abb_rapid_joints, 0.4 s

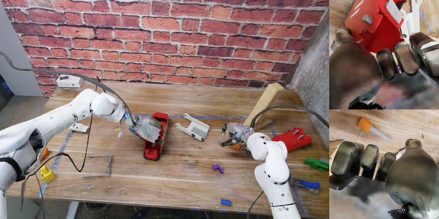R joints -52 -27 -4 -108 -52 -14 50, 591 -247 92, 12 36 -92, -96 27 -2, 39, tips -2 -136 247, 0 -184 248, 12 -136 156, 36 -137 150, 50 -146 133. L joints -14 38 83 -69 105 -45 43, 589 66 80, 49 -7 -87, -13 -99 0, 73, tips -49 131 231, -50 220 227, -16 150 130, 6 152 125, 21 163 111. Camera 35 -25 880, 68 4 -74, 7 -100 0
T_ROB_R: MoveAbsJ [-51.8,-27.3,-3.8,-107.8,-52.1,-13.8,49.8], vmax, fine, tool0;
T_ROB_R: g_MoveTo 39.1;
T_ROB_R: Set_thumb [-2.4,-136.2,247.0];
T_ROB_R: Set_index [-0.4,-183.9,248.2];
T_ROB_R: Set_middle [12.1,-136.3,155.8];
T_ROB_R: Set_ring [36.1,-137.3,149.7];
T_ROB_R: Set_little [49.9,-145.9,132.7];
T_ROB_L: MoveAbsJ [-13.6,37.9,83.3,-68.9,104.8,-45.0,42.6], vmax, fine, tool0;
T_ROB_L: g_MoveTo 73.2;
T_ROB_L: Set_thumb [-49.4,130.9,231.4];
T_ROB_L: Set_index [-50.3,219.7,227.1];
T_ROB_L: Set_middle [-16.0,150.0,130.3];
T_ROB_L: Set_ring [5.8,151.7,124.8];
T_ROB_L: Set_little [20.9,163.2,111.0];

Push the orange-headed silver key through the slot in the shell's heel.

T_ROB_R: MoveAbsJ [-52.7,-30.6,0.4,-99.4,-46.0,-9.3,43.5], vmax, fine, tool0;
T_ROB_R: g_MoveTo 41.6;
T_ROB_R: Set_thumb [-2.2,-136.8,246.9];
T_ROB_R: Set_index [-0.2,-183.1,248.0];
T_ROB_L: MoveAbsJ [-13.6,38.0,83.3,-69.0,104.8,-45.0,42.6], vmax, fine, tool0;
T_ROB_L: g_MoveTo 29.8;
T_ROB_L: Set_index [-50.3,219.6,227.1];
T_ROB_L: Set_middle [-16.0,149.9,130.4];
